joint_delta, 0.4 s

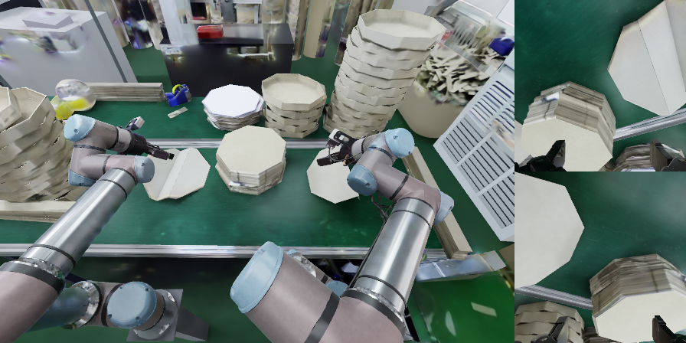R joints 49 -114 119 -110 -54 -61, 470 -332 336, 54 31 -78, -45 89 5, 87. L joints 86 -103 117 -136 -113 23, 500 301 331, 45 -44 -78, 57 81 -12, 88. Camera -116 -54 970, 63 -1 -77, 0 -100 1

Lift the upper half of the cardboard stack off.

R514544505473526456501 L515565483466442570500
